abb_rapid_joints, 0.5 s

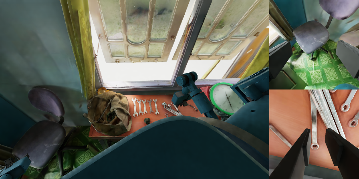R joints 108 -81 97 89 7 -108 4, 309 -587 69, 0 0 -100, 19 98 0, 23. L joints -80 -89 105 -100 19 46 -23, 531 429 68, 73 3 -68, 3 -100 -2, 72. Torso joints 403. Base. Head -33 50. Camera 53 -34 874, 54 -35 -77, -54 -84 0
T_ROB_R: MoveAbsJ [107.7,-80.6,97.0,89.4,7.0,-108.2,3.7], vmax, fine, tool0;
T_ROB_R: g_MoveTo 22.9;
T_ROB_L: MoveAbsJ [-80.3,-89.0,104.6,-99.7,19.1,45.7,-22.9], vmax, fine, tool0;
T_ROB_L: g_MoveTo 72.0;
Set_torso [403.0];
Set_base [0.0,0.0,0.0];
Set_head [-33.0,49.9];

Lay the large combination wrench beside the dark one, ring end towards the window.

T_ROB_R: MoveAbsJ [108.7,-79.7,97.0,85.9,7.7,-105.8,2.6], vmax, fine, tool0;
T_ROB_R: g_MoveTo 22.5;
Set_head [-32.9,49.9];
